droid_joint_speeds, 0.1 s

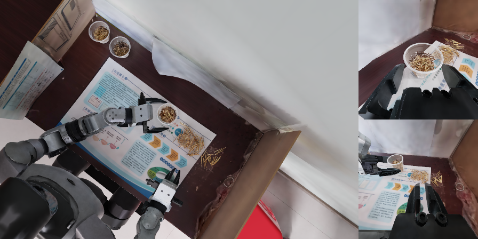R joints 32 -50 -9 -49 57 28 -17, 218 -198 106, 85 14 -50, 16 -99 1, 10. L joints -28 4 -25 8 -4 31 -19, 333 -65 38, 58 -70 -42, -76 -65 2, 75. Camera 288 -172 1187, 5 5 -100, 61 -80 -1

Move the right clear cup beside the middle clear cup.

[0.00, 0.00, 0.00, 0.00, 0.00, 0.00, 0.00, 0.87, -0.17, -0.11, 0.02, 0.26, -0.01, -0.07, 0.01, 0.08]
